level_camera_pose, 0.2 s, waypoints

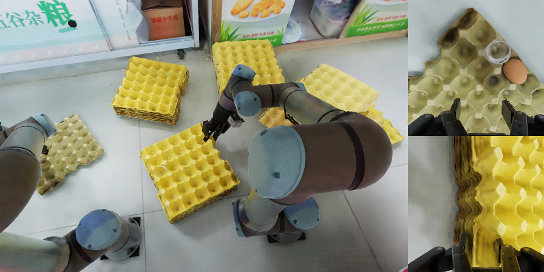R 13 865 482, -38 86 -35, -77 -50 -39, 40. L -674 852 421, 2 98 20, -100 0 7, 62. Camera 962, -1 87 50, 100 1 0
R503716370462586465423450461040 L332713355502598520400500507062

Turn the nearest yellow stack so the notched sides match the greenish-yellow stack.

R505716369459586468420450467000
